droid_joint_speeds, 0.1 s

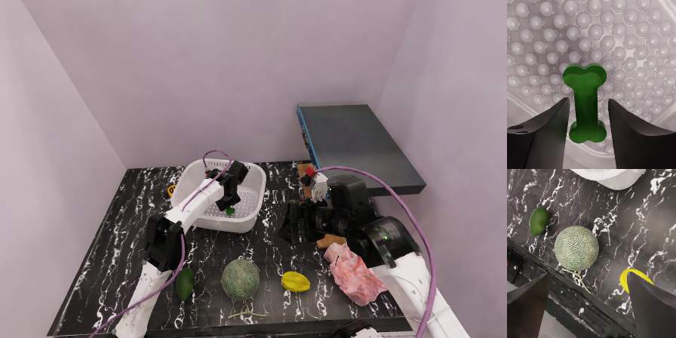R joints 20 62 77 -54 -23 13, 233 -145 308, 54 60 -60, 44 -80 -41, 76. L joints -33 144 135 -65 -27 -59, 482 63 66, 45 25 -86, 51 -86 2, 37. Camera -68 -53 856, 69 0 -73, -3 -100 -3

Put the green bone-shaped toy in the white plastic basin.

[0.00, 0.00, 0.00, 0.00, 0.00, 0.00, 0.12, 0.00, 0.00, -0.14, 0.14, 0.00, 0.01, 1.00]
